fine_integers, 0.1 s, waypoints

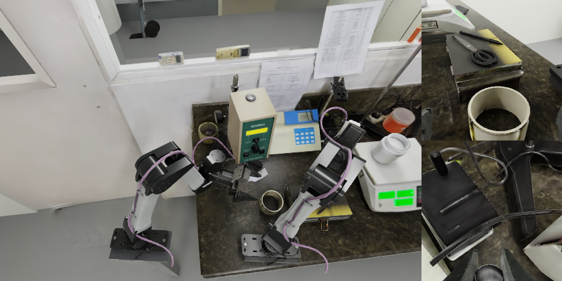R 415 -537 119, 71 -40 -57, -50 -86 -2, 16. L 187 -180 117, -23 -96 -15, -97 23 1, 89. Camera -171 -42 927, 57 4 -82, 5 -100 -1
41532,-53673,11890,25063,-6862,13170,1618,18694,-17968,11690,11339,-14226,9708,8905

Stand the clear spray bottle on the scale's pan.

37536,-53866,19890,24233,-6461,14114,172,18698,-17969,11689,11387,-14214,9666,8959
